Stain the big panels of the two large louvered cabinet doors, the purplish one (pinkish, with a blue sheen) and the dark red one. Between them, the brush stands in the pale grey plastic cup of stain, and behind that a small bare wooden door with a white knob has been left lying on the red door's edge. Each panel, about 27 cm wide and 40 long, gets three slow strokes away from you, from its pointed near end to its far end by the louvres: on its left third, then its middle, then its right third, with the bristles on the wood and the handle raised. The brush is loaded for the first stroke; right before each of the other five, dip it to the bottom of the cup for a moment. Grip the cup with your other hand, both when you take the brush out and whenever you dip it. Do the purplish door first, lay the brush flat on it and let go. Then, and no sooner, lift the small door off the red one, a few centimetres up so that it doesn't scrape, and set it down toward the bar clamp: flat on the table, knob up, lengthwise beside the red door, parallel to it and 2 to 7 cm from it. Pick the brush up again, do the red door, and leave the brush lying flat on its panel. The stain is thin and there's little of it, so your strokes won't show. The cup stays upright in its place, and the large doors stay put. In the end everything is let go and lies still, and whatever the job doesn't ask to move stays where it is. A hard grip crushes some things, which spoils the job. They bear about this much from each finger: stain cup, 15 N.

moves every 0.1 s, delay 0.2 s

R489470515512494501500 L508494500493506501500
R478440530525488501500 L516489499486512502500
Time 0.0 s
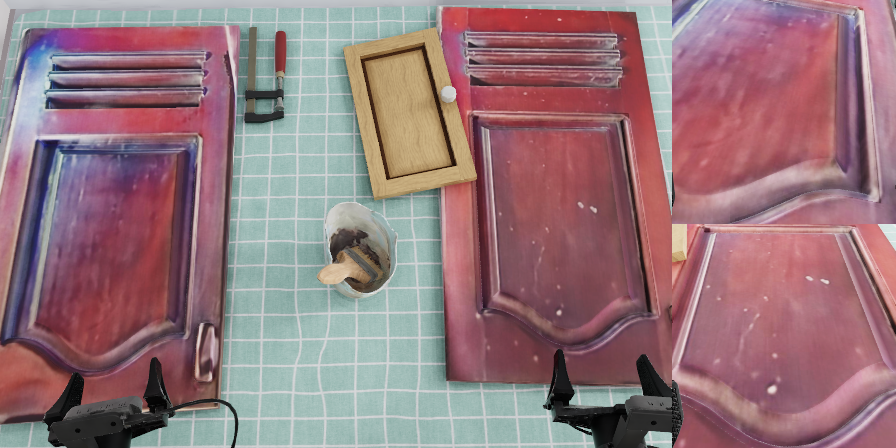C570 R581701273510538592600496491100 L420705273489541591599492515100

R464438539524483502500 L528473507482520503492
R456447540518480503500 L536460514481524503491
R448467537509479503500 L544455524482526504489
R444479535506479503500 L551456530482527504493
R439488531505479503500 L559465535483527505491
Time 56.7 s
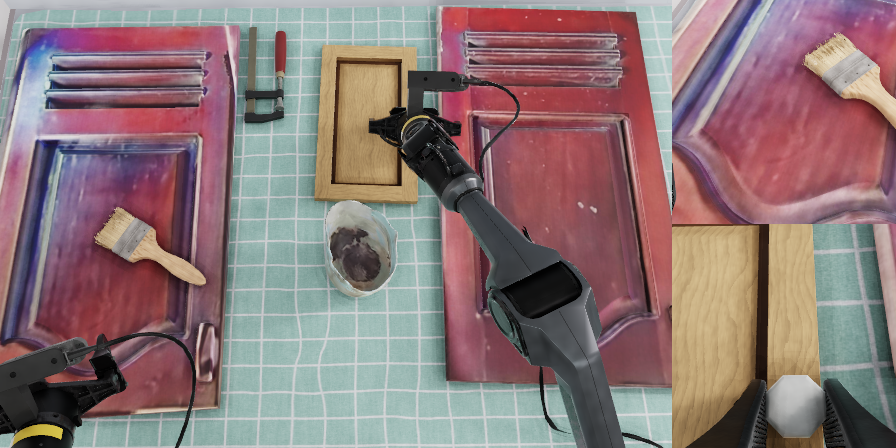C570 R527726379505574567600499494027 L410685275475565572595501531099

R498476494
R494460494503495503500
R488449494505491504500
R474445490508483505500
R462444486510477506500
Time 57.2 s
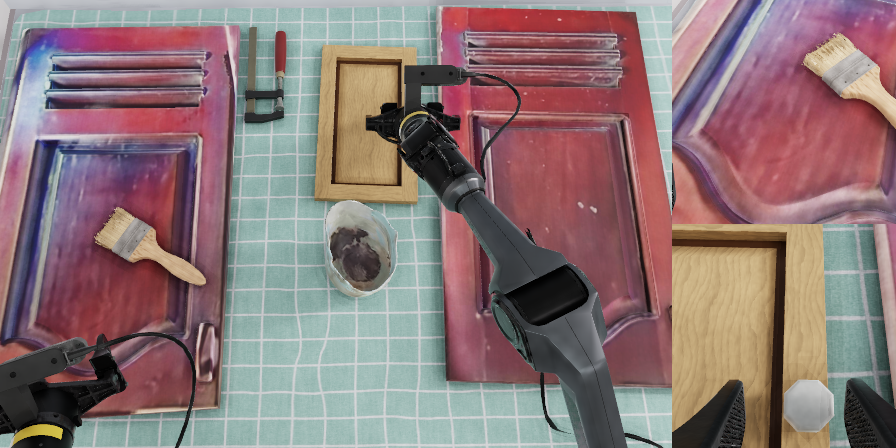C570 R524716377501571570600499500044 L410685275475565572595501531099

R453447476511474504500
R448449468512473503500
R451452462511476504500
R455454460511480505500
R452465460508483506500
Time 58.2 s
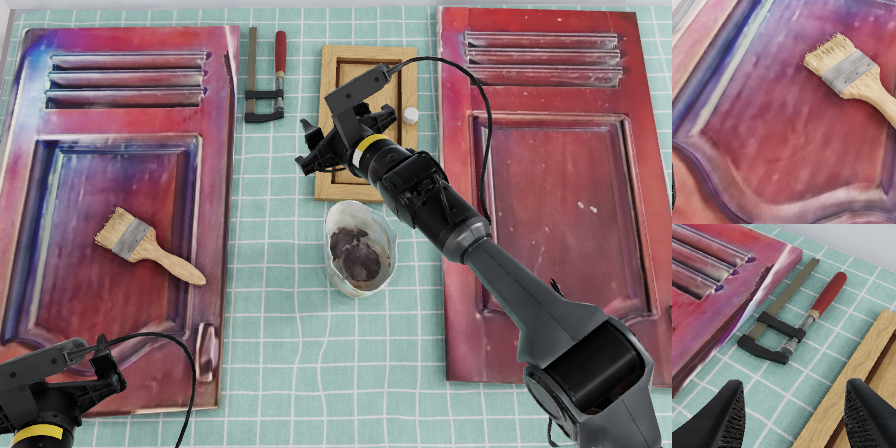C570 R483686352452552571582498557044 L410685275475565572595501531099

R438501448502487506500
R440501446503487506500
R443503446503487508500
R446504448503487509500
R454514457503489508509
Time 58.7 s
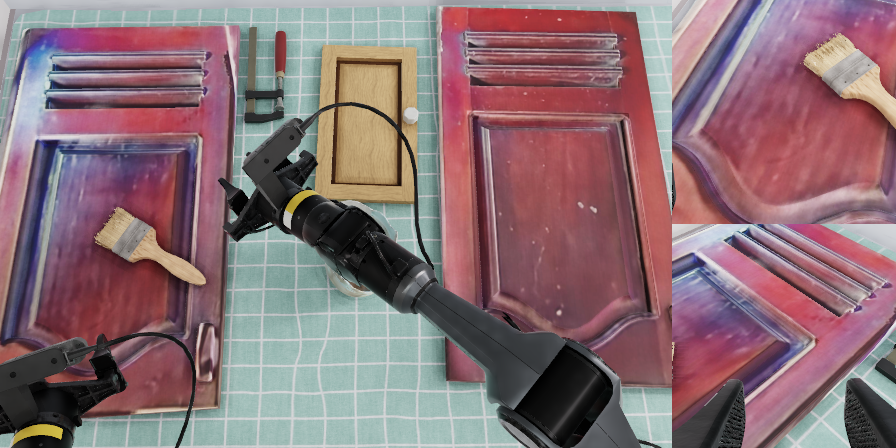C570 R456684330434545561568499574044 L410685275475565572595501531099

R461523465502491508509
R472541474500494505515
R480554479498496502511
R490561482496497498513
R496562483494498495508
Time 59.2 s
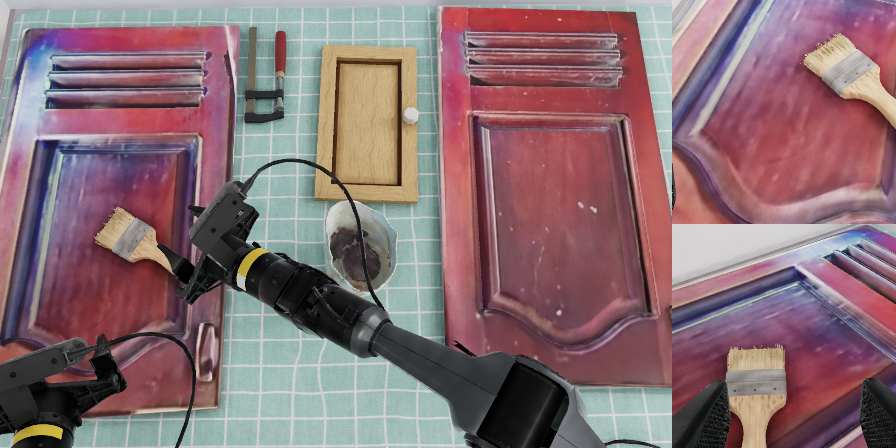C570 R439695314423538552556499583062 L410685275475565572595501531099

R500541491495500497500
R501520497496501499500
R502505501498502502500
R502499502498502503500
R502499503498502503500
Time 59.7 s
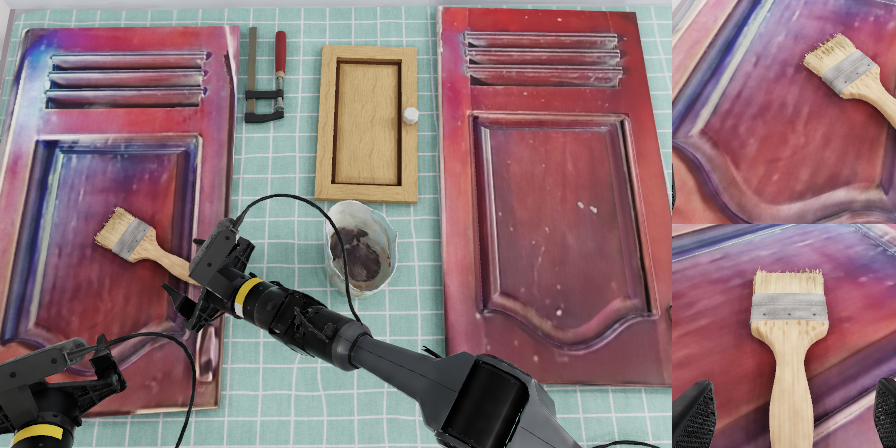C570 R438711309424544548553498585070 L410685275475565572595501531099

R503500502498502502500
R503501502498502502500
R503501502
R502499502
R501498503
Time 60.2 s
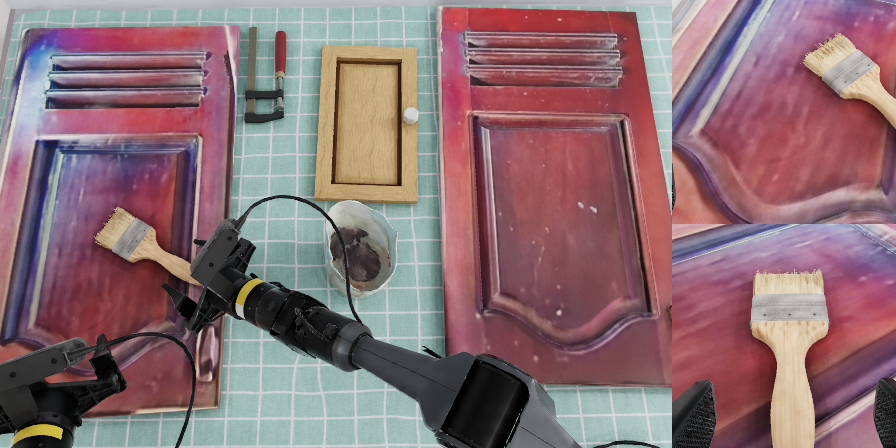C570 R438711309424544548554500584070 L410685275475565572595501531099

R501498503
R501498502
R501498502
R500498501
hold
hold
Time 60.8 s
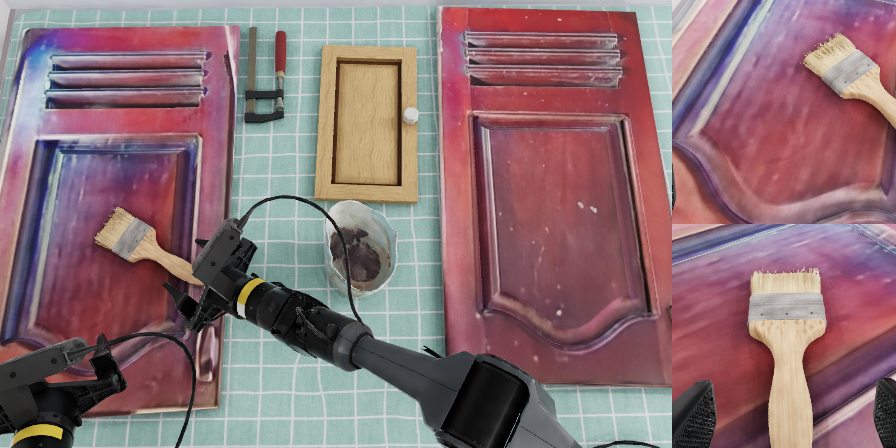C570 R438711309424544549554501584070 L410685275475565572595501531099

hold
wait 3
R492502503505499506495
R485503506509499513495
R485522506507499510492
R490542504502499502492
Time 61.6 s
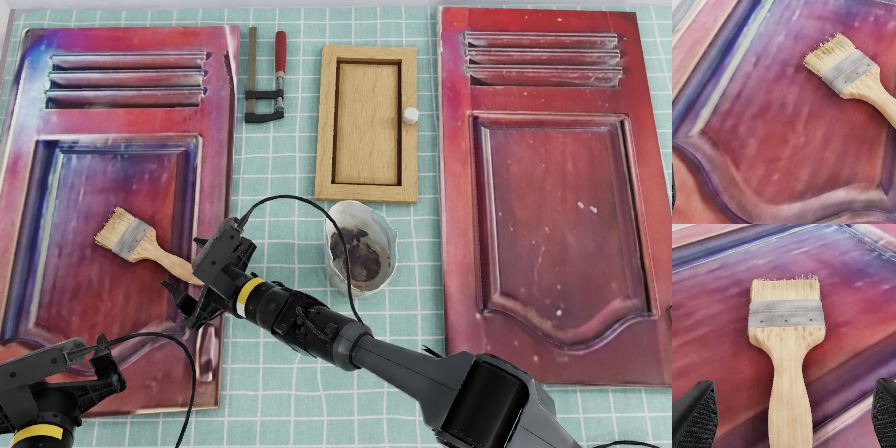C570 R436710310422537550554501584066 L410685275475565572595501531099

R492541503499499498492
R492530503499499498492
R491517504500499500492
R490512504501499501492
R493509503501499500492
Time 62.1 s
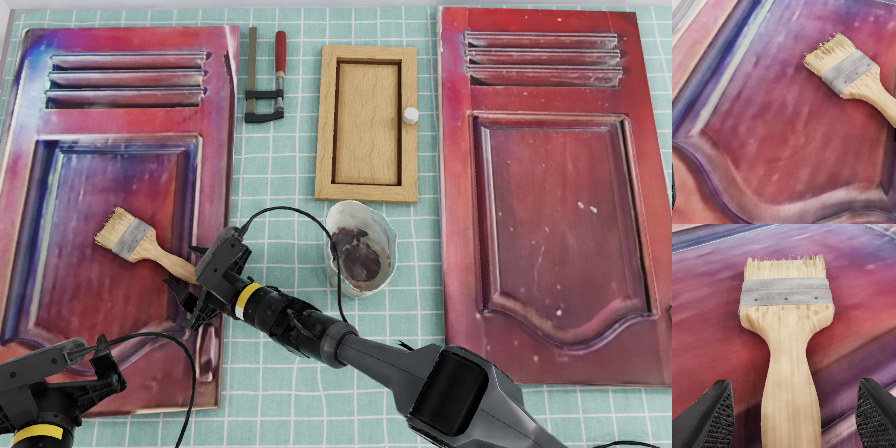C570 R433722312421534551554502584051 L410685275475565572595501531099

R496508501501499499495
R498506500501499499492
R499505499501499499492
R499506499501499499492
R499506499501499499492
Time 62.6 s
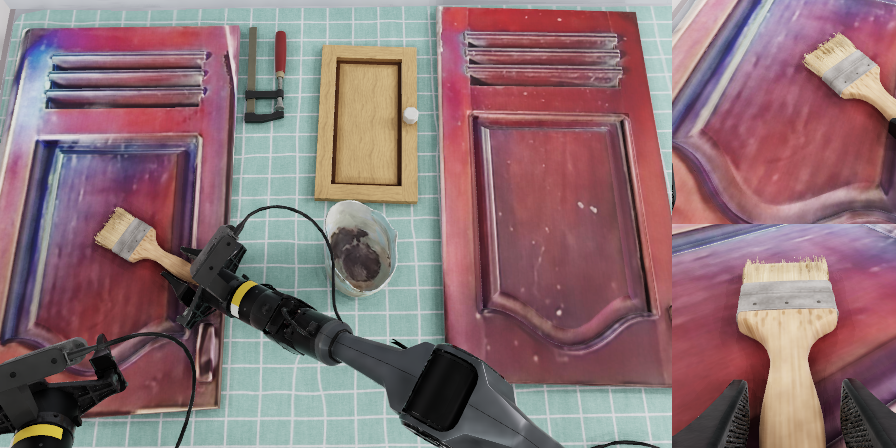C570 R431723313420533551554502584036 L410685275475565572595501531099

R499505499501499499492
R499502499501499499492
R499499499501499500492
R499499500500500500495
R500499500500500500495
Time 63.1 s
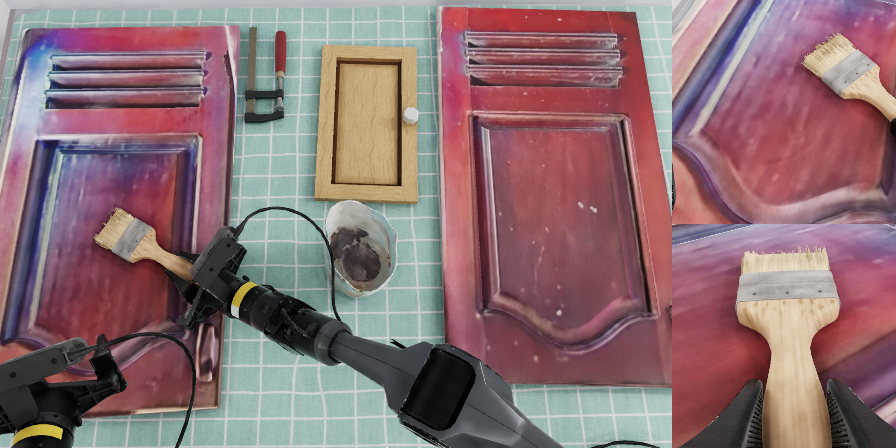C570 R431725313421534550554501584027 L410685275475565572595501531099

R500499500500500500506
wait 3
R503486500500500501500
R505473500501500502500
R512464498499501499500
R517458497498502497500
R529462497494503491500
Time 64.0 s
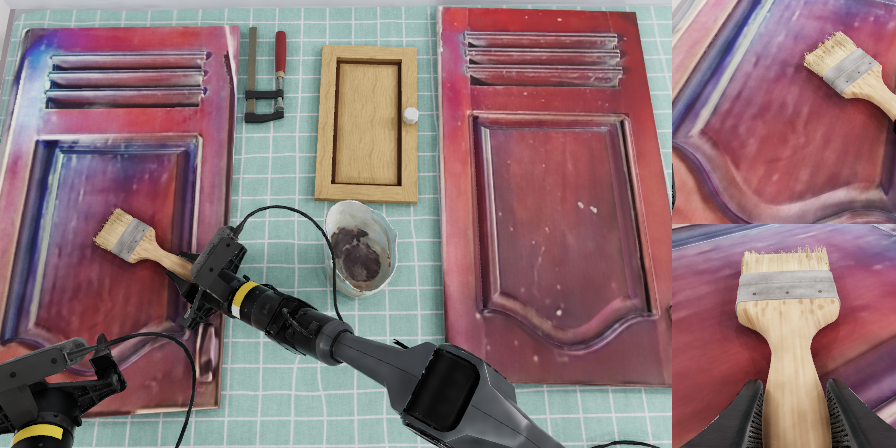C570 R433720313420534550553500585027 L410685275476565572595501531099

R539467497491505487500
R552466499489507484500 L497488508507500502500
R560462499488507484500 L495477516513500505500
R568459495487508485500 L501471533518505506500
R572458490487508485500 L507472546520510506500
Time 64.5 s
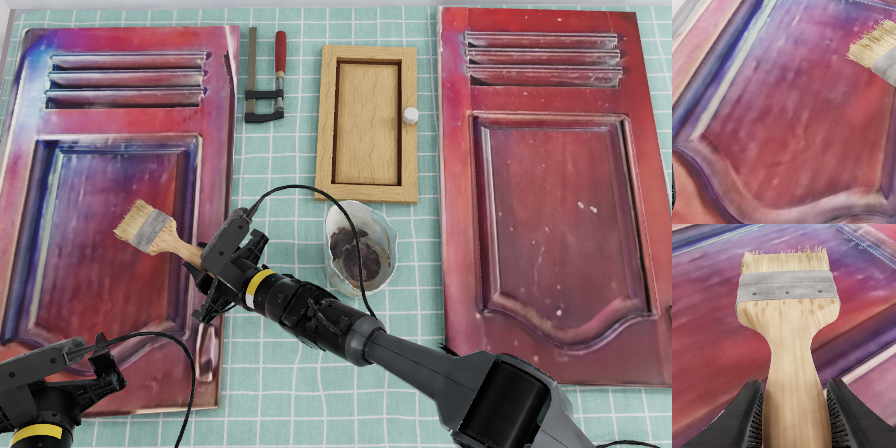C570 R448704311431552550558499582027 L409682277474560576595501531099

R576461483487508486500 L523483557518517504500
R578463478488508486500 L535495561515521503500
R581469472487508486500 L553510557512525502500
R583474467487508485500 L563517552510527501500
R584479466486509485500 L573522541510527500500
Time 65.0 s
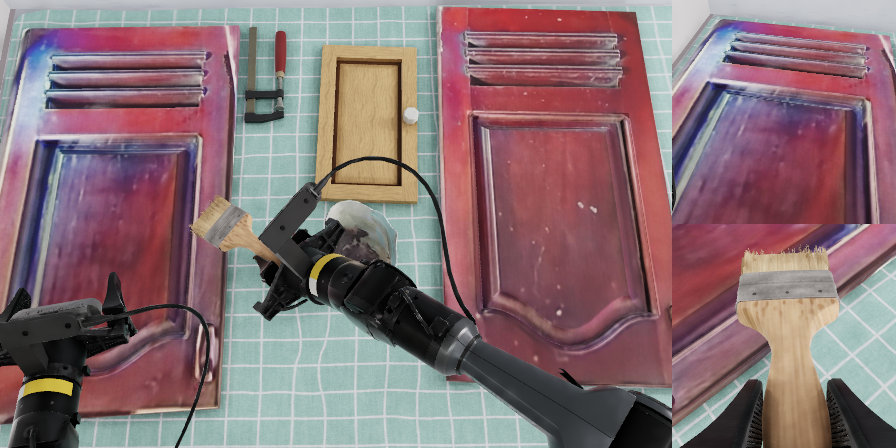C570 R477685305447571546566500575027 L419675299491538592600501509099

R584483466486511486500 L578523532510527499500
R576485475488512489500 L580524518510526499500
R568485483490513491500 L582524508509526498500
R551485495495511496500 L582529493507526498500
R537485503499510499500 L581532483506526498500
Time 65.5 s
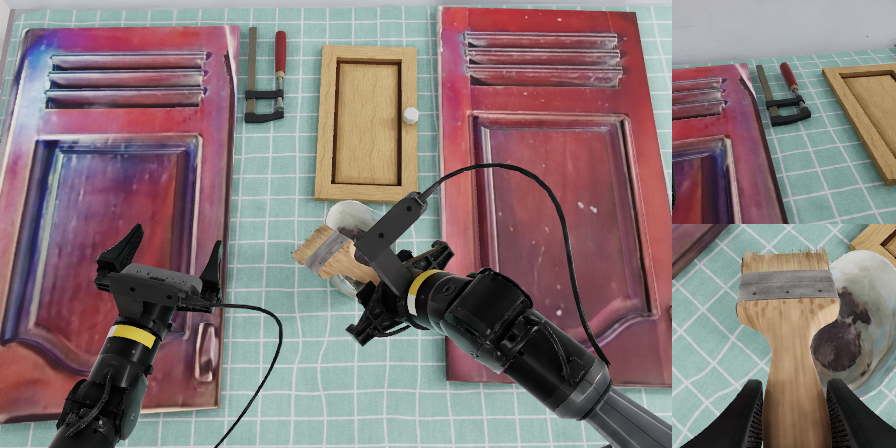C570 R509675294465585539575500566027 L452684312529526592595501470099

R520491504500506500500 L574539471502526500500
R510497501499504500500 L567543464499524501500
R504500499 L551548460494521504500
R502500499 L539551460490518507500
R502500499 L521536472492511506500
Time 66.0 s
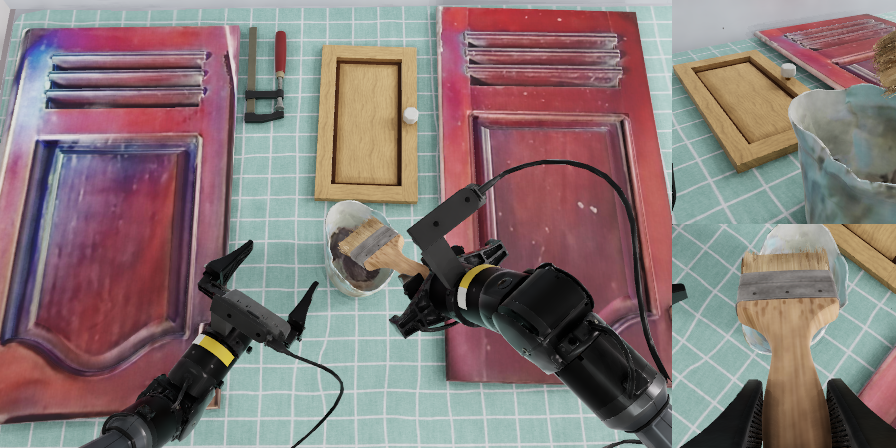C570 R517671294470586541580500560027 L481699302558524578580501440099

R502500499 L509520483495506504500
R502499500 L502509490498502501500
L500506493
L500506493
L499506494
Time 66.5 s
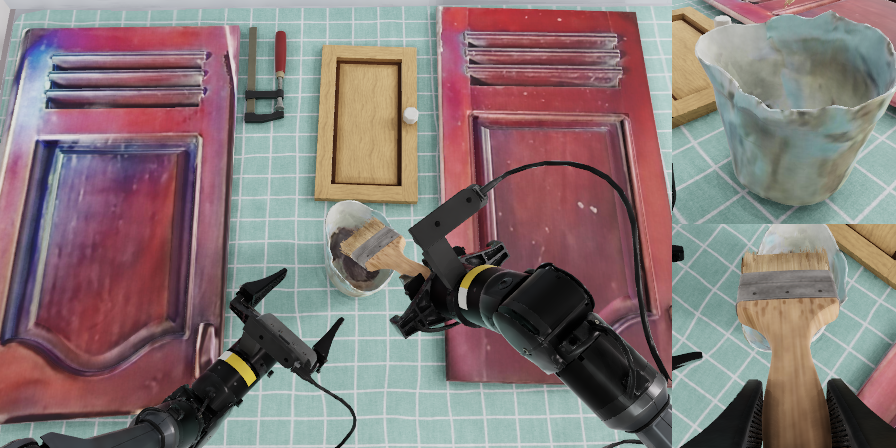C570 R518671294470586541581500559027 L487707296564531571574502433099

L499505496
L499503498
hold
hold
hold
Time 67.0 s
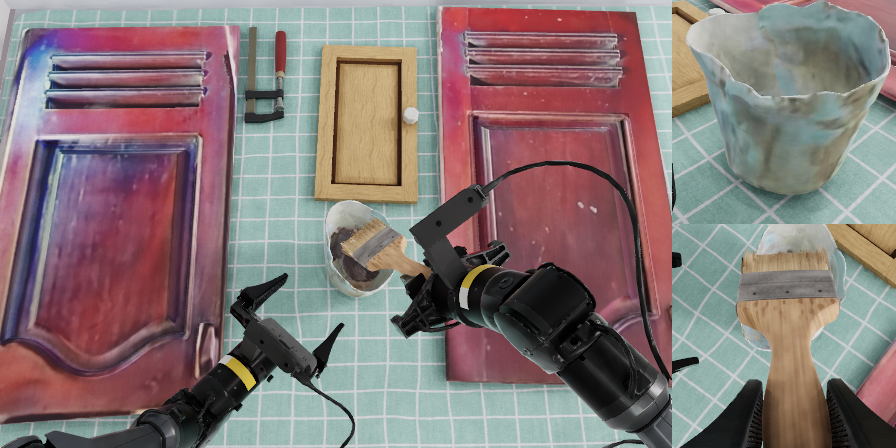C570 R518671294470586541581500559027 L487708295564532570574502432099

hold
L505510506498500501500
L511520512497500503500
L516529517495500504500
L519531521495501505500
L520531522495501504500
L520530522495501504500
L518523519497500503500
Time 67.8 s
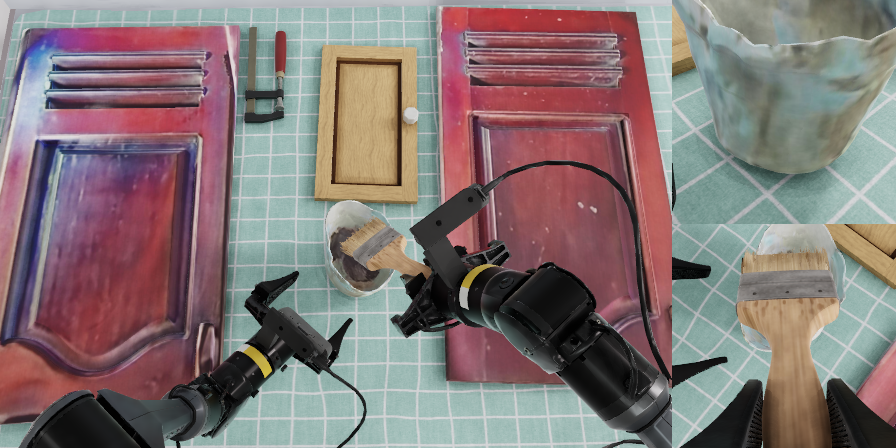C570 R518671294470586541581500559027 L492721300561542567574501432099

L515515516498500502500
L512507514
L511503513
L512499513
L512497514502501499500
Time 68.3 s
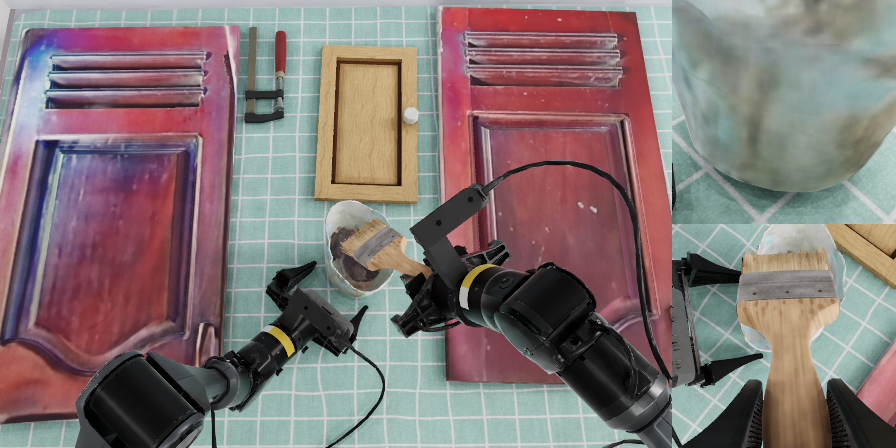C570 R518671294470586541581500559027 L497728305560545566573501432099

L509497510
L505498506
L503497505
L503496505
L503495505
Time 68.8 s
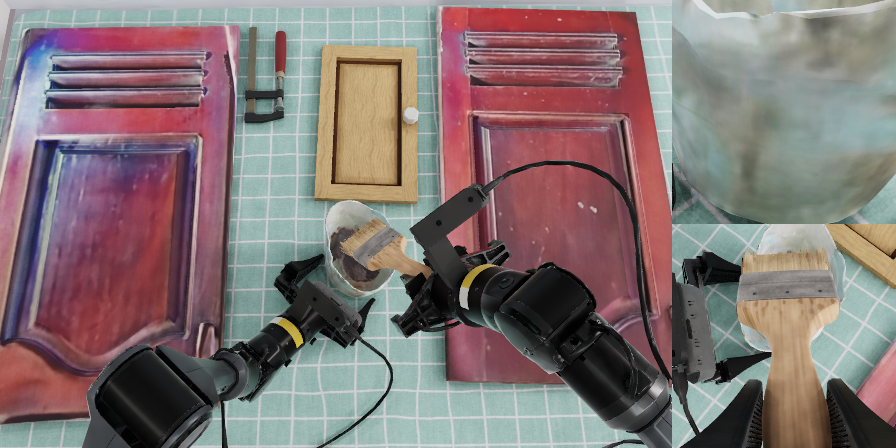C570 R518671294470586541581500559027 L499729308560545566573501432099

L504495504
L503496503501500500496
L502497502
hold
hold
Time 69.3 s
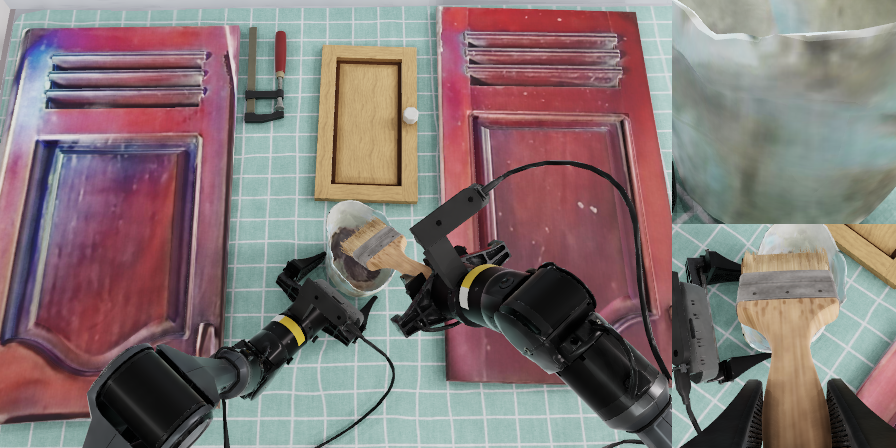C570 R518671294470586541581500559027 L500728309561544566573501432097

hold
hold
hold
hold
hold
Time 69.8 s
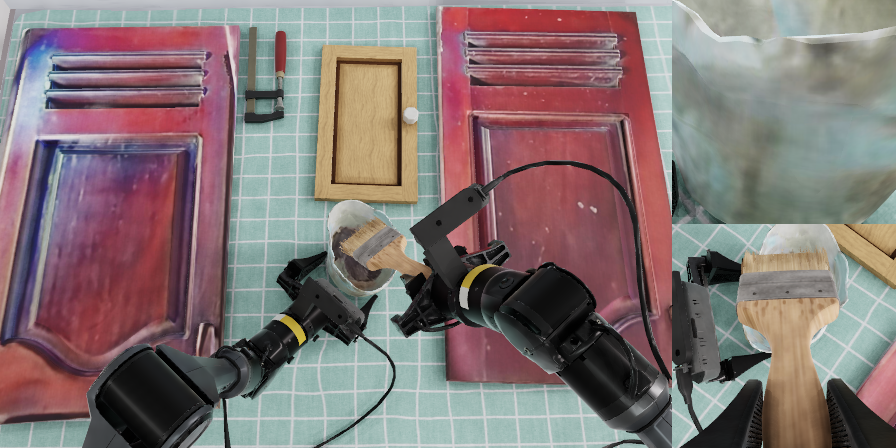C570 R518671294470586541581500559027 L500728309561545566573501432097

hold
L499499500500500500504
hold
hold
hold
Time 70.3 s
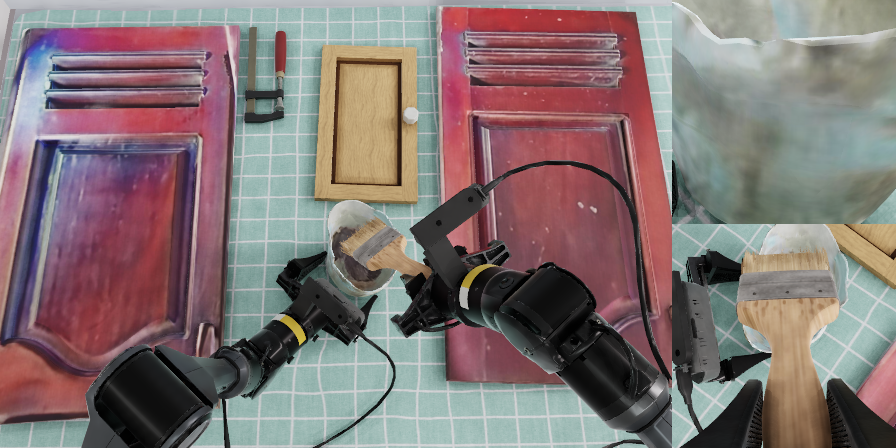C570 R518671294470586541581500559027 L500727309561545566573501432099

hold
hold
L500501500500500500495
L500501500500500500495
L500501500500500500495
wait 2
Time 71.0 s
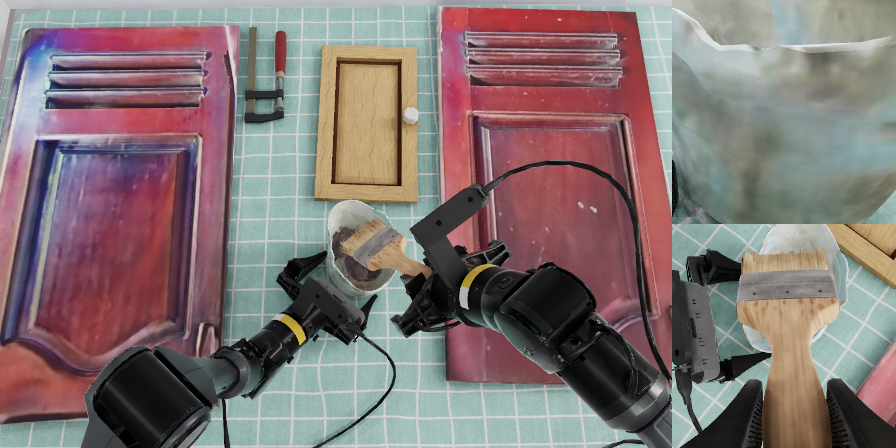C570 R518671294470586541581500559027 L500727309561545566573501432097

L500501500500500500508
hold
hold
hold
hold
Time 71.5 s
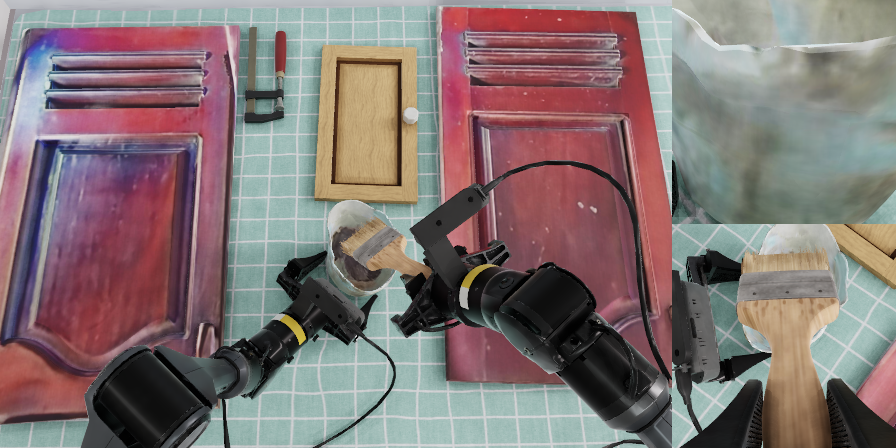C570 R518671294470586541581500559027 L500727309561545566573501432097

R500510499492502494500
R499520499483504488500
R489526511483505489500
R480529523487505492500
R480532524491506495500
R485536520493506496500
R491541510491506495500
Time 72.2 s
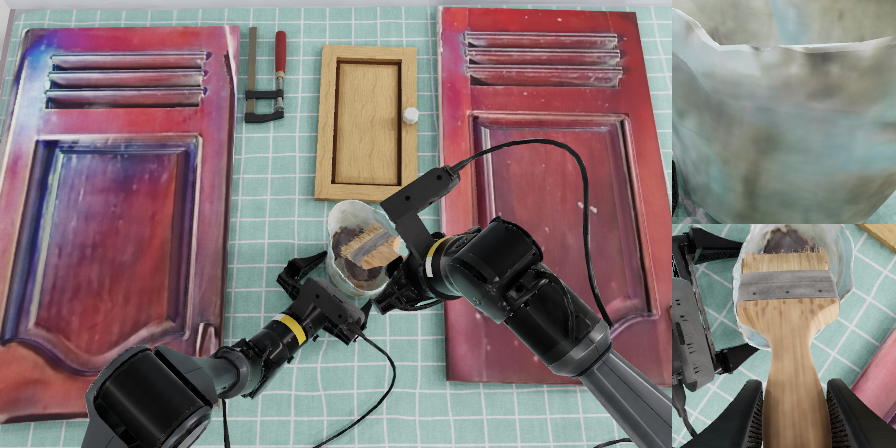C570 R513679300482594528584501554027 L500727309561544566573501432097

R493543505491506494500
R495541503491507494500
R495538502491507494500
R493530503493504496500
R492524504495502497500
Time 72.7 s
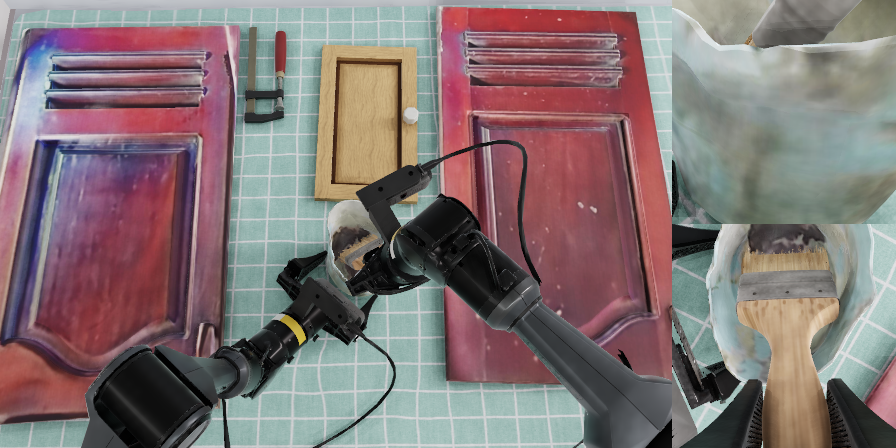C570 R511694303491598517589500545027 L500727309561544566573501432097

R494515501497501498500
R496509499
R497505497
R497504497
R498504497
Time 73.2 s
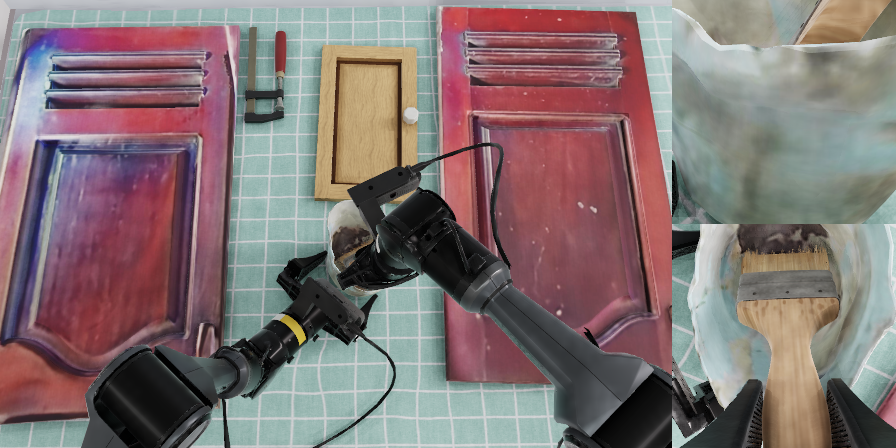C570 R510699305494599514590499543027 L500727309561544566573501432097

R498504497
R499503498499499499514
R499502499499499499510
R500502499
R501502498
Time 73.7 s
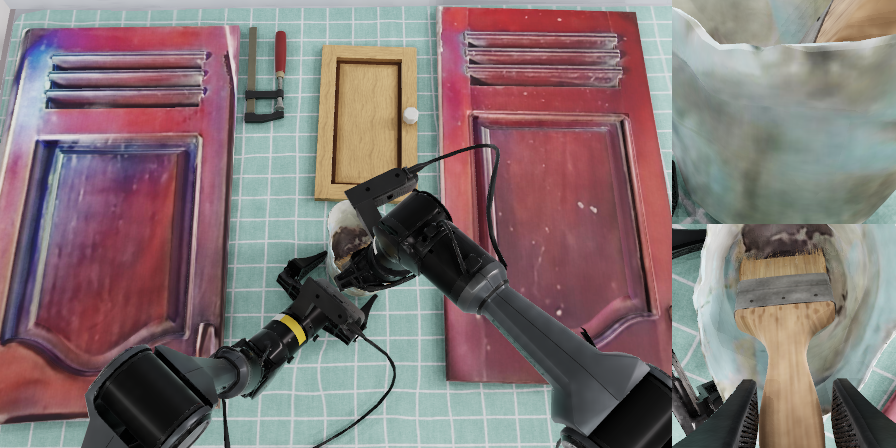C570 R509700304494599514590499543038 L500727309561544566573501432097

R501501498
R501501499
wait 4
R492492516515504509500
R483483532531508517500
R484483522533506519506
R489484506529502517506
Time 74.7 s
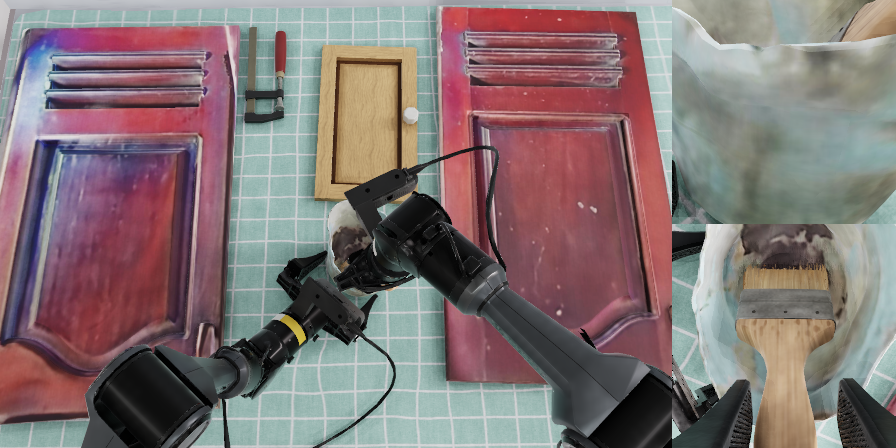C570 R508700307491597524591499540037 L500727309561544566573501432097

R504501482514498508500
R514515470504497501500
R512513478
R506505490
R500498499502499501495
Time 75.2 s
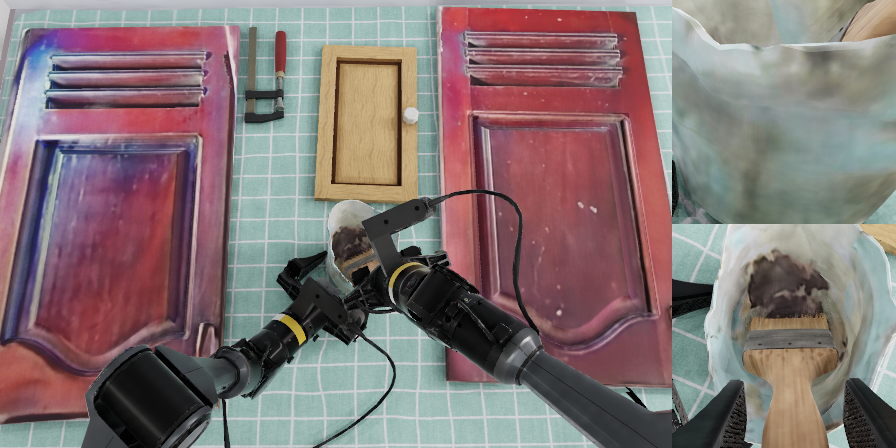C570 R510702302482589543591499540043 L500727309561544566573501432097

R499497501502499502495
R499497501502500502492
R499497501501500502492
R499498500501500501492
R500499500501500500492
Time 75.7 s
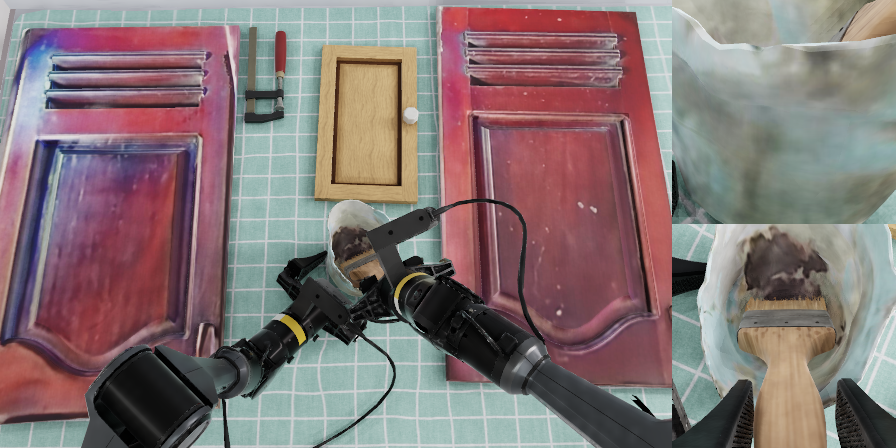C570 R510702302481588544591499541032 L500727309561544566573501432097

R500499500500500500492
R500500500500500500492
R501500500500500500495
R501500500500500500495
R500500500500500500506
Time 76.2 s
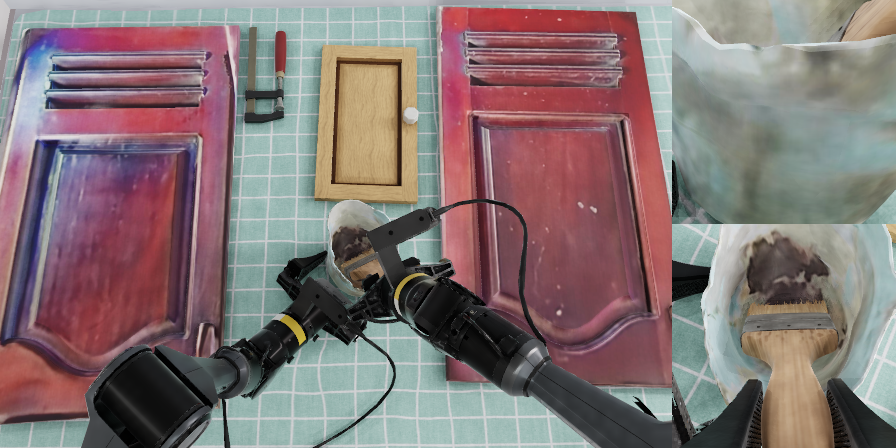C570 R510701302481588544591499541027 L500727309561544566573501432097

hold
hold
hold
R501487499502500502500
R502474498504500505500
R504459498507501508500
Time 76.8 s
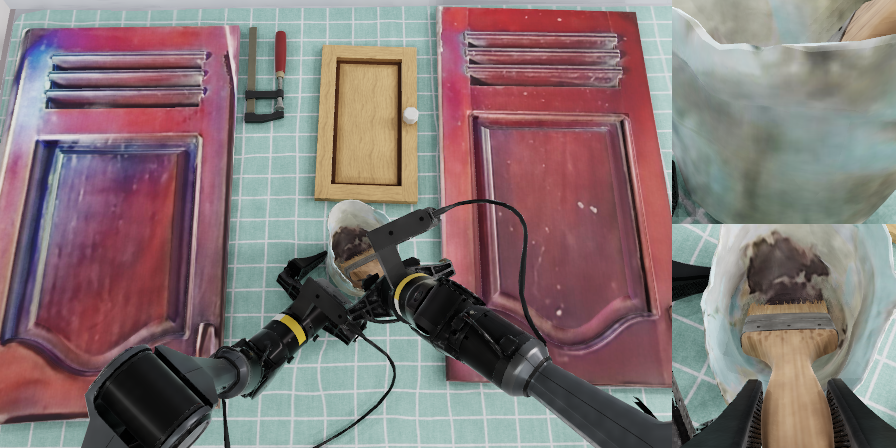C570 R510701301481587544591499541027 L500727309561544566573501432097

R506450498509501510500
R508445496510500511500
R510442494511499512500
R517445489510498510500
R523448484510498508500
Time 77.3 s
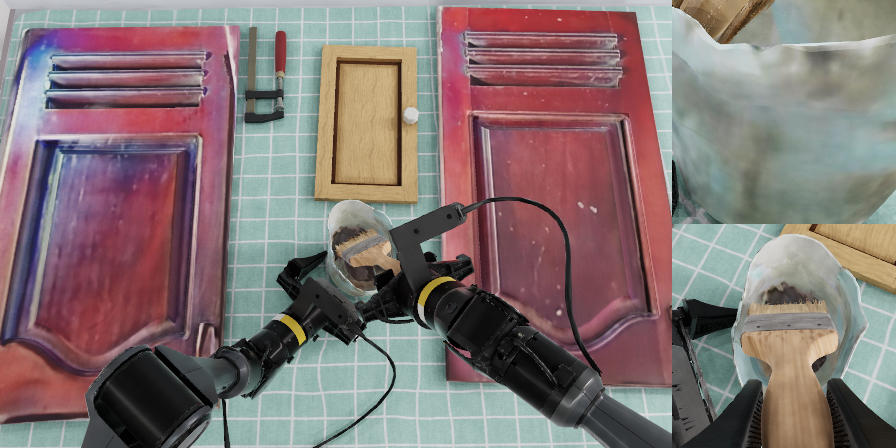C570 R512681300469577556591506542027 L500727309561544566573501432097

R539466476507499504500
R552482469505500501500
R562501465503502499500
R565511462502503498500
R565523463502506497500
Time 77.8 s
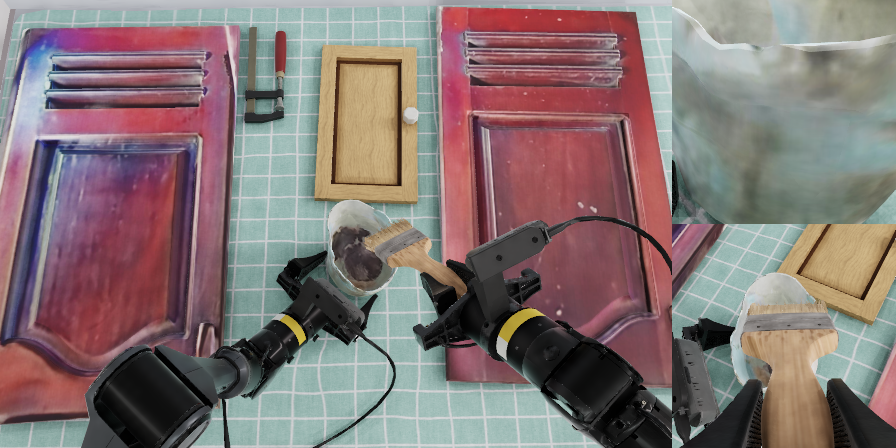C570 R528667290464568564590507543027 L500727309561544566573501432097

R564530464501508497500
R559539464501509497500
R554544464500510497500
R543547467501509498500
R536548471502509499500
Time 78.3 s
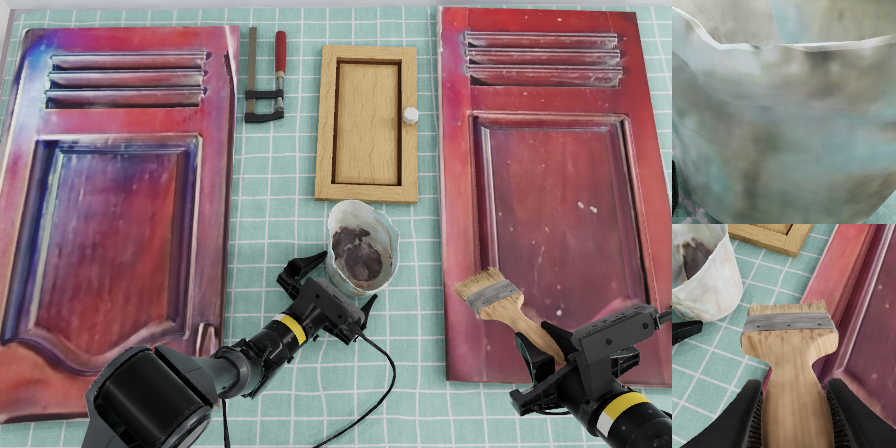C570 R555679274474567570595503532027 L500727309561544566573501432097

R525541481503508500500
R517534490503507501500
R512528498497507499500
R509525502491506497500
R505514504493504498500
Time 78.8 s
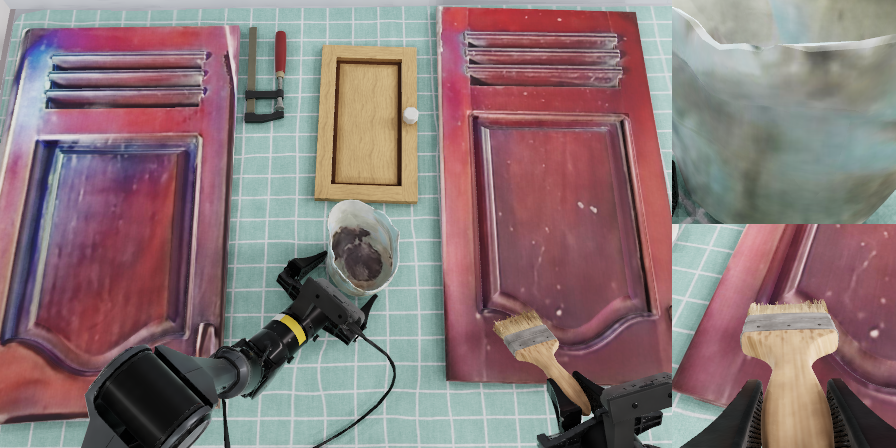C570 R566698265483567572598501522027 L500727309561544566573501432097

R502505504496502499500
R501500504
R501499503
R501499503
R500499503
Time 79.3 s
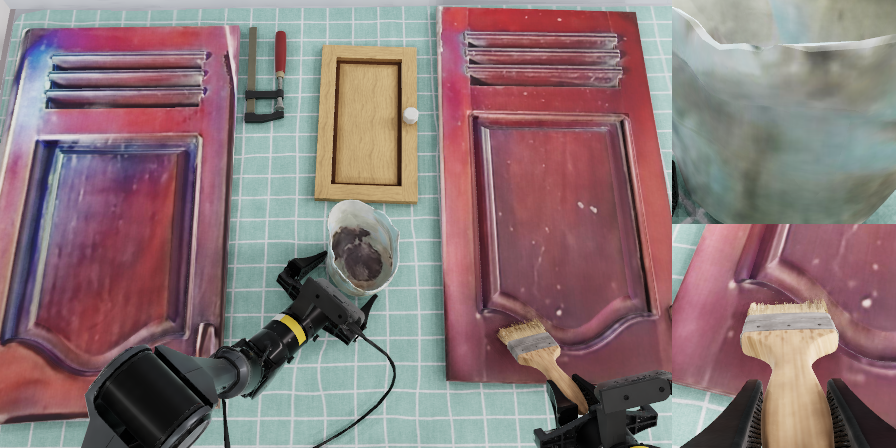C570 R567702265487572568598501518027 L500727309561544566573501432097

R500499502
hold
hold
hold
hold
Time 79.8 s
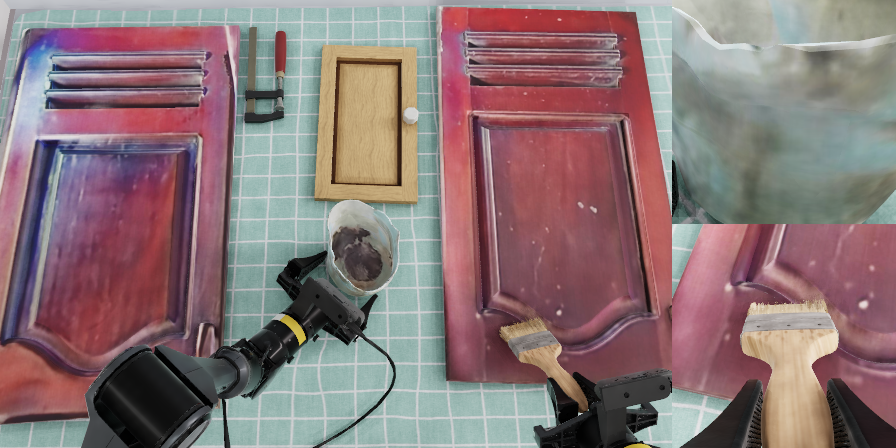C570 R567702266488572568598500517027 L500727309561544566573501432097

R495494513505499502509
R491488525511499504500
R492490531510500503500
R495495530506502502500
R499501527501503501500
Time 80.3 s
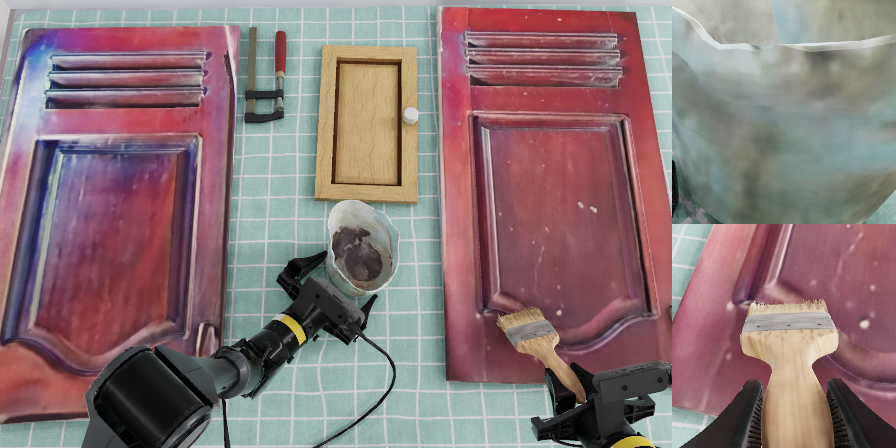C570 R566699271487567573598501518027 L500727309561544566573501432097

R500502526500503501500
R500500527500503501500
R499497528501503501500
R499496529501503500500
R499496528501503500500
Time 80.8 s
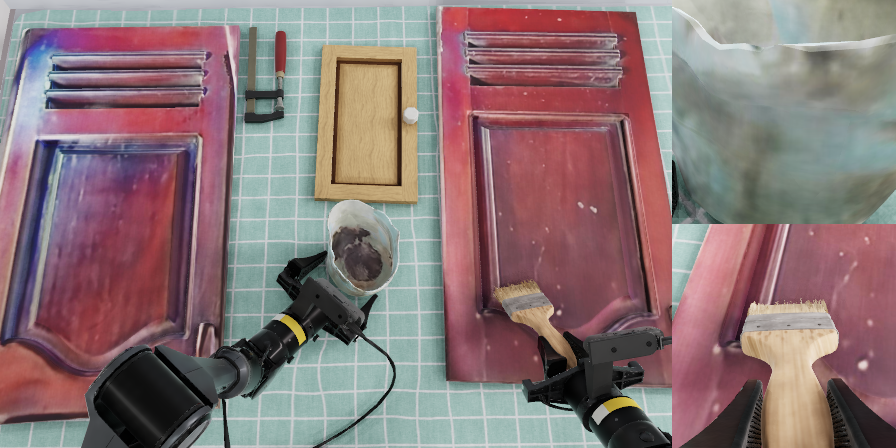C570 R566702281490570571599501513027 L500727309561544566573501432097

R499496528501503500500
R499496528
R500497528501502500500
R500498528
R499497528501502501500
